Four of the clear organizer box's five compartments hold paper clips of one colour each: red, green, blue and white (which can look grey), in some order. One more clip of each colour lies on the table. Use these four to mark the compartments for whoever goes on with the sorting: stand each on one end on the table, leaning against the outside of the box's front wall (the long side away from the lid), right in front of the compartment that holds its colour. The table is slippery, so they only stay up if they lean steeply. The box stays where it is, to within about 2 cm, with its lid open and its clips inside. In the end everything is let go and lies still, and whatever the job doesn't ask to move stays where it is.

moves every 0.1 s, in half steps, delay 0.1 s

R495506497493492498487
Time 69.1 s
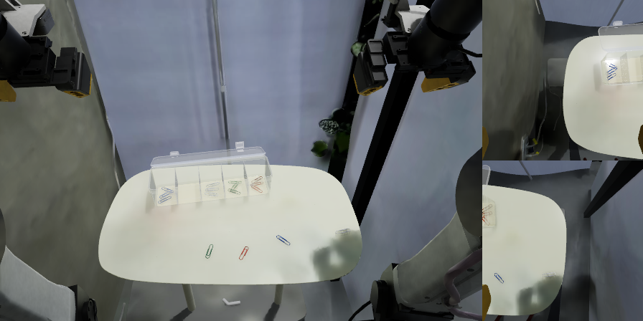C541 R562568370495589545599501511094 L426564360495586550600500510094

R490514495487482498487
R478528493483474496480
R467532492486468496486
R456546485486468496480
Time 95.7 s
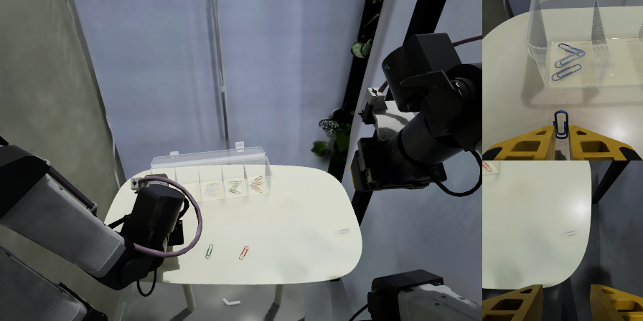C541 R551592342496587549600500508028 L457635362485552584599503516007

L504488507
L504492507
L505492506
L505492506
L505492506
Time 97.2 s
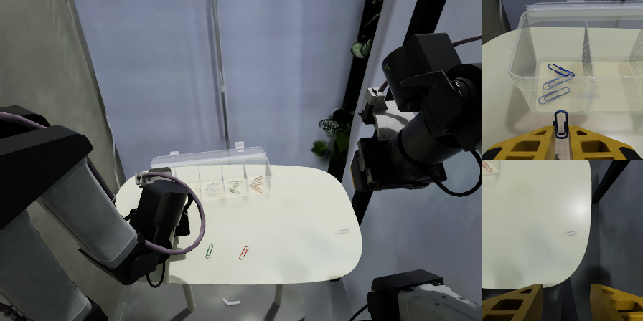C541 R551592342496587549600500508028 L459635368485547587599499517007

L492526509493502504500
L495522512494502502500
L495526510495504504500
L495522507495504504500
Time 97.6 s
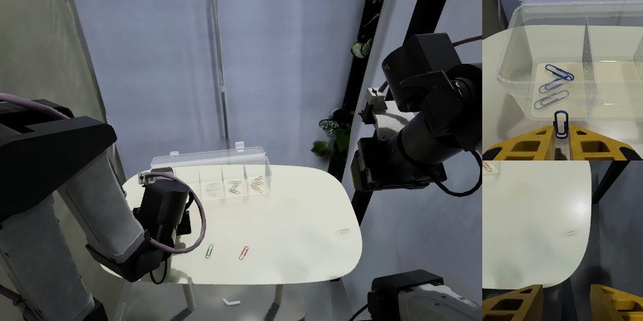C541 R551592342496587549600500508028 L459637370486546587599498517007

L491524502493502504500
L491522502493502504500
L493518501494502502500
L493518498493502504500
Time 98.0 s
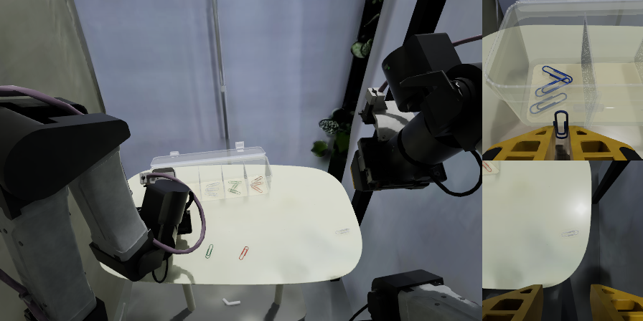C541 R551592342496587549600500508028 L459638371486547587599499517007

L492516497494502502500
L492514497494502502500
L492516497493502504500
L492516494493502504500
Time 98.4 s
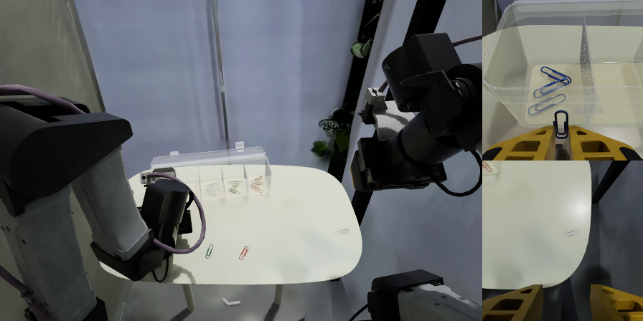C541 R551592342496587549600500508028 L459638371486547587599499516007

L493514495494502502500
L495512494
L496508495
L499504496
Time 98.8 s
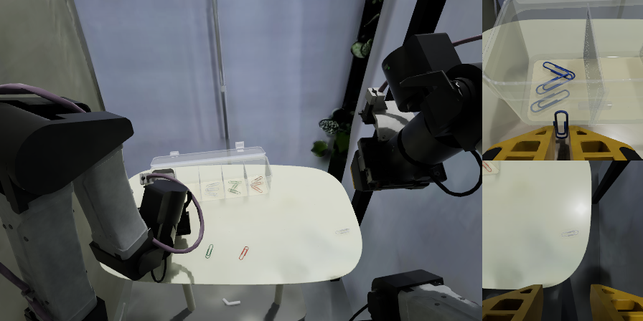C541 R551592342496587549600500508028 L459640371486549586599500515007

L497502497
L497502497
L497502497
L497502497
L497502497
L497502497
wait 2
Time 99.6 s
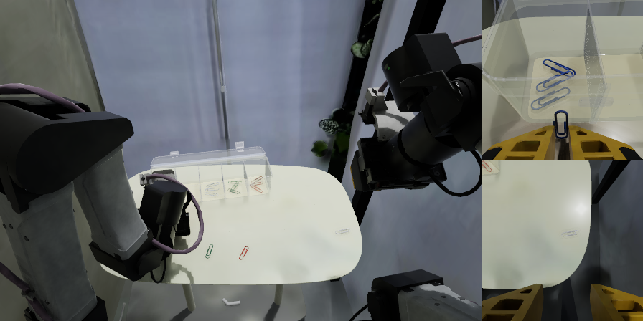C541 R551592342496587549600500508028 L458640371486549586599501515007

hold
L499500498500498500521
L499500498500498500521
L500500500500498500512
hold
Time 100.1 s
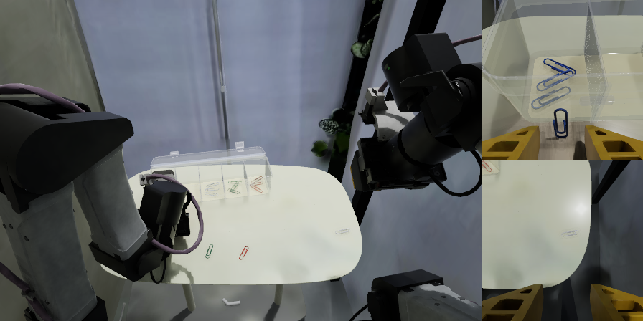C541 R551592342496587549600500508028 L458640371486549586599501515027

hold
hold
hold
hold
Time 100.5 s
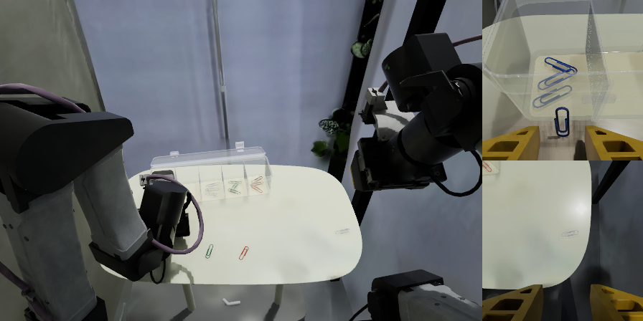C541 R551592342496587549600500508028 L458641371486549586599501516027

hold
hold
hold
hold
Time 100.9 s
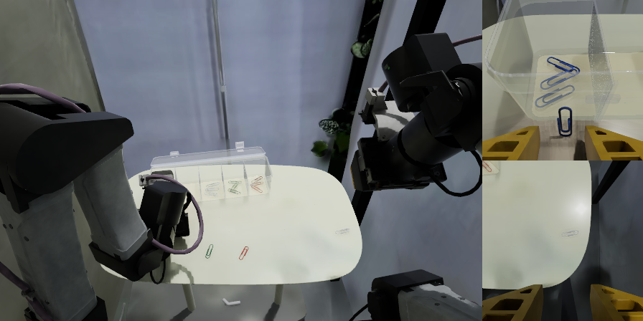C541 R551592342496587549600500508028 L458640371485549586599501517027

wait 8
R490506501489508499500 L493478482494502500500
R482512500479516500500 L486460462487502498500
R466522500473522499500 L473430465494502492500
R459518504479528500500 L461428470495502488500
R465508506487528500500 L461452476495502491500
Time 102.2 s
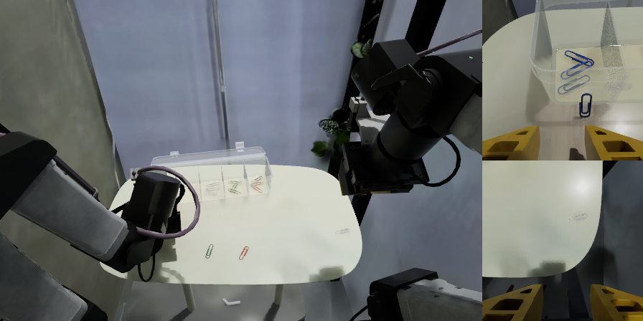C541 R545598341498594533600500504028 L452633364482558580598504519027

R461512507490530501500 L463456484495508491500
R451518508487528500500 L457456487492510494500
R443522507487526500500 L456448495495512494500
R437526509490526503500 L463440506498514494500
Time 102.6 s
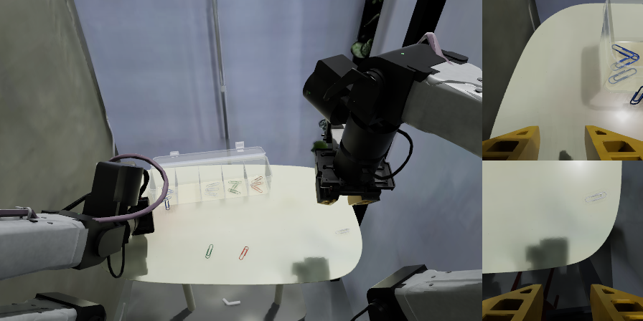C541 R538605341503598519600498494028 L441628359481564575597503523027

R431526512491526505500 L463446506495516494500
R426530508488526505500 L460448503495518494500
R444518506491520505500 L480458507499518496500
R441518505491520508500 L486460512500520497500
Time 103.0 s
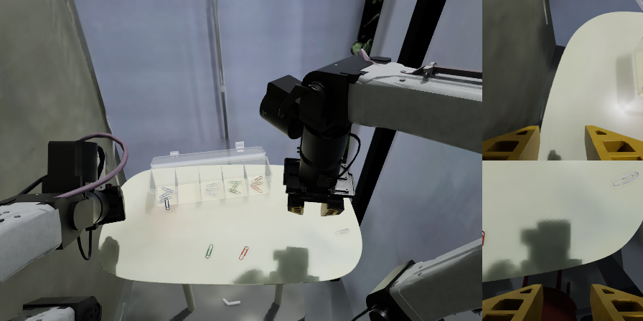C541 R528612341506599510599496484028 L431621358481569570597502524027

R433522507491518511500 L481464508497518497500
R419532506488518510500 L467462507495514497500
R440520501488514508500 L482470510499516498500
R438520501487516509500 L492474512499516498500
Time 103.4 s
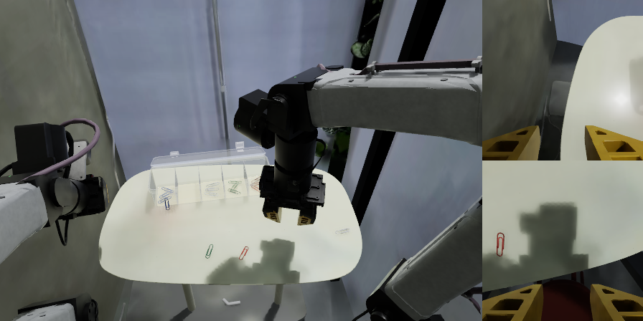C541 R519619342504600502597496476028 L425617358483572567597501523027

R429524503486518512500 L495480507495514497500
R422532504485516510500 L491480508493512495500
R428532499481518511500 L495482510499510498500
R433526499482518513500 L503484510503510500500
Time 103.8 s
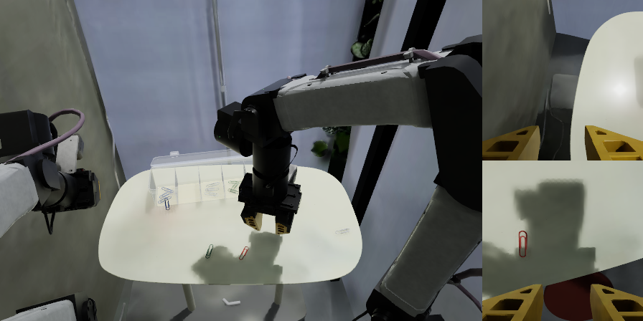C541 R510625342501600493595497468028 L423616358486576564598501520027

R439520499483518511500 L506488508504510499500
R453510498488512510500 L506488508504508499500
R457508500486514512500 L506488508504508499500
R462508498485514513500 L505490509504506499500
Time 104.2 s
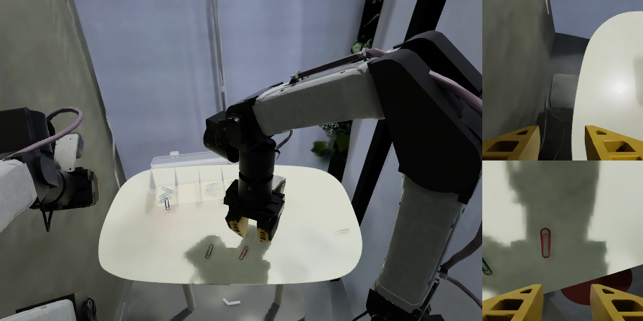C541 R504630342497599485592497460028 L423615358487576564598501518027

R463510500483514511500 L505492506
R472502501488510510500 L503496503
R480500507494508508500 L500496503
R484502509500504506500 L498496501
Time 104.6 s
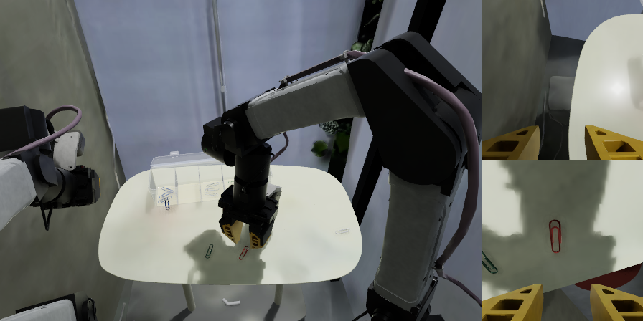C541 R501632340492597477590497456028 L424615359489575565599500516027

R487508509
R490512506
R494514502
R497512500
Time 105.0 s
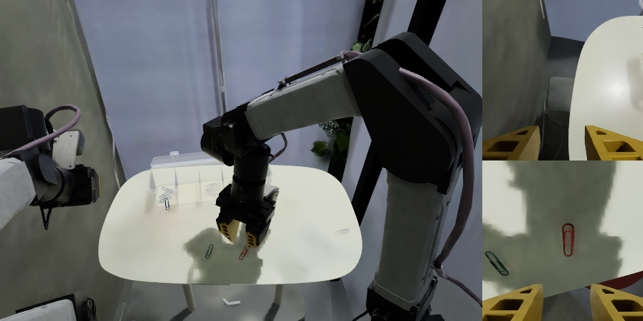C541 R499633342490597479589500455028 L424615359489575565599500516027

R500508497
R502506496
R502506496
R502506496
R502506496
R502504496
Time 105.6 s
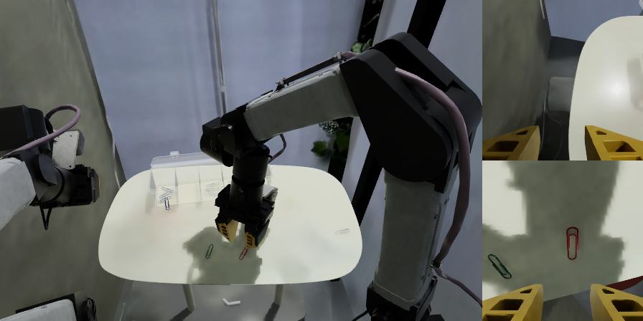C541 R499634342490597479589499455028 L423615359489575565599500516027

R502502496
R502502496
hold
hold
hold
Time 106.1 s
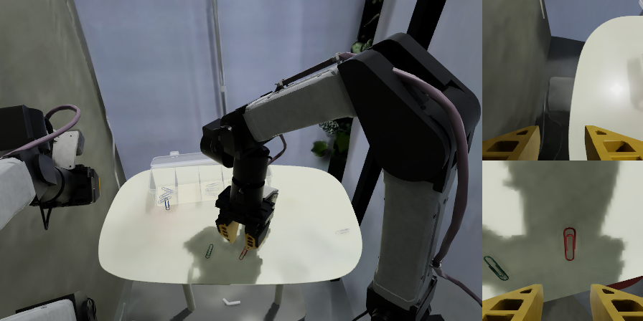C541 R500634342490597478589499455028 L423614359489575565599500516027

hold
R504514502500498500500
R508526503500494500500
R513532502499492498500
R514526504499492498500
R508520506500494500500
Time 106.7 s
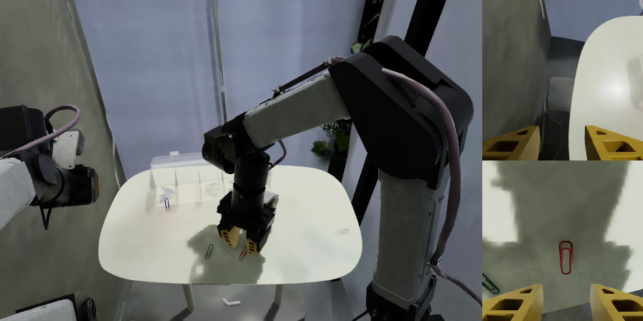C541 R501639341491597477590497456028 L423614359489575565599500516027

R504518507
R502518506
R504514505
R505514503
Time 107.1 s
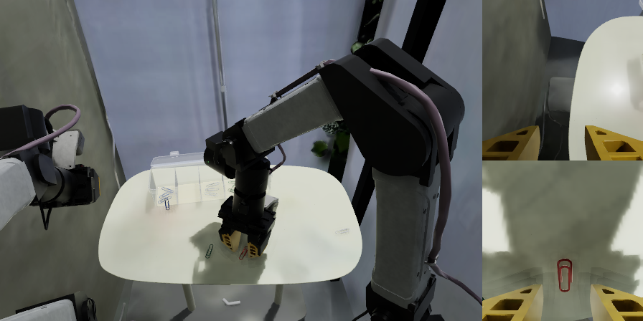C541 R501642342492597477590498457028 L423614359489575565599500516027

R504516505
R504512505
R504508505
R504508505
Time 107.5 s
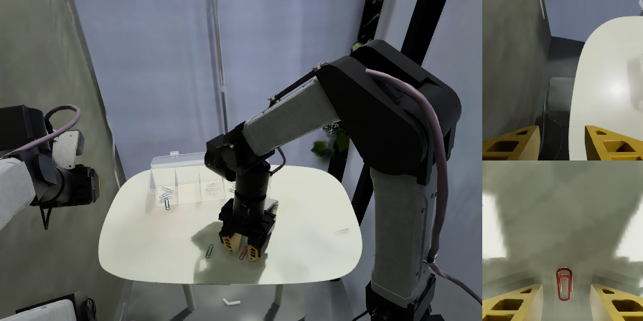C541 R501643342491597477590498457028 L423614359489575565599500516027

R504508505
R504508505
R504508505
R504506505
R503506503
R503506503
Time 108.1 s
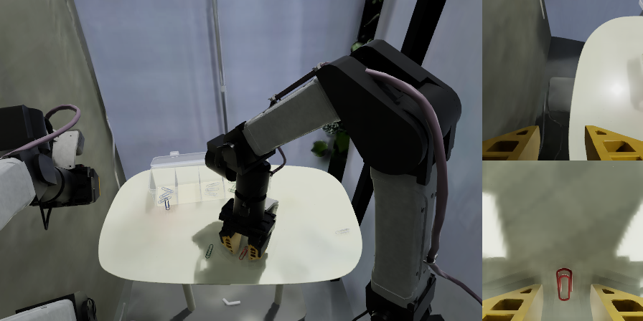C541 R501643342491597476591498458028 L423614359489575565599500516027

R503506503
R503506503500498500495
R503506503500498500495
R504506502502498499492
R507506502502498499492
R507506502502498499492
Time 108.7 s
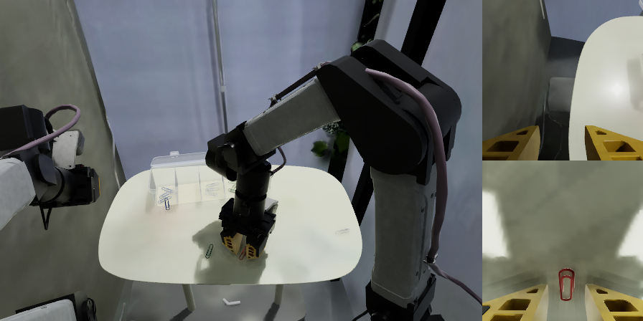C541 R501643342490597476590499457018 L423614359489575565599500516027

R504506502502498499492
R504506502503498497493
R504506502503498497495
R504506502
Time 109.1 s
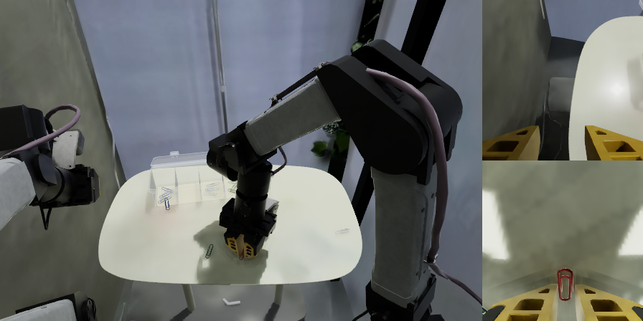C541 R501643342489596476590499457007 L423614359489575565599500516027

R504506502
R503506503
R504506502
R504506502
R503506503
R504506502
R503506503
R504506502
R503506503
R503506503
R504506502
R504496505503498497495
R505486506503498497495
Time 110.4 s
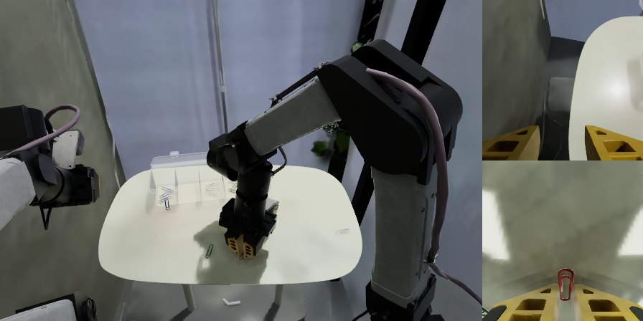C541 R501643342489596476590499457007 L423614359489575565599500516027

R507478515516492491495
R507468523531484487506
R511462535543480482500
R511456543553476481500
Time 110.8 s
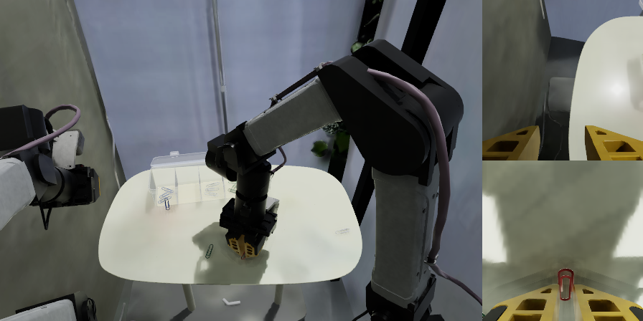C541 R502642342495598482592497461007 L423614359489575565599500516027

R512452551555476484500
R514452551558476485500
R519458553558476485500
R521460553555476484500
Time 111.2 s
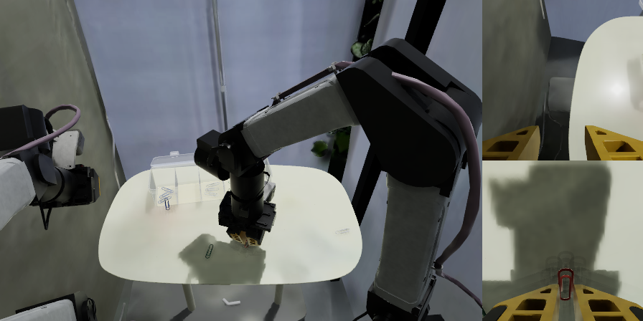C541 R504639348503600506596499472007 L423614359489575565599500516027

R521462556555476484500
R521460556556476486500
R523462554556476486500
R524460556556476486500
